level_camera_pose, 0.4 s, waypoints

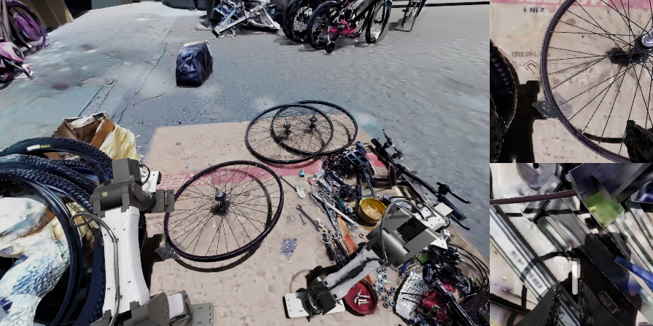R 645 837 334, 27 96 1, -31 10 -95, 17. L -302 569 366, -5 87 48, 99 -1 11, 94. Camera 894, -2 72 69, 100 2 0
R661709334527596501469510405017 L424642342495587548599499511094

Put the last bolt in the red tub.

R659713334521598497468504405018
